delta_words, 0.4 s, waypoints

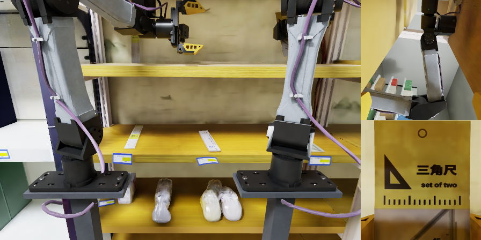R 406 -85 847, -2 7 100, 100 -8 2, 73. L 61 -80 684, 99 1 -11, 3 -99 12, 93. Camera 293, 0 29 96, 100 0 0

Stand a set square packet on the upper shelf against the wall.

R right 14 down 8 away 24 tipaway 4 cw 2 tipleft 5 close 3 L left 2 up 7 near 4 tipaway 2 tipright 1 open 1
